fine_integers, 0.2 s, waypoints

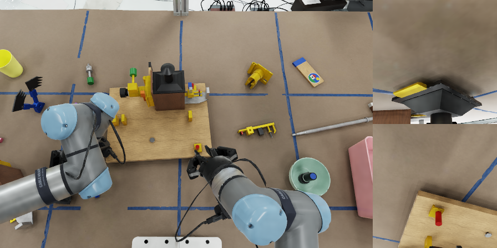R 345 -69 136, 56 25 -79, -40 92 1, 30. L 266 368 48, -63 57 -53, -70 -71 7, 27. Camera 187 -18 796, 35 -1 -94, 0 -100 1
34530,-6898,13642,-4990,24360,1828,2972,26615,36813,4834,-22983,9943,13156,2729

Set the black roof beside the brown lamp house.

34535,-6900,13647,-4989,24360,1833,3036,26608,36795,4533,-22988,9959,13153,0
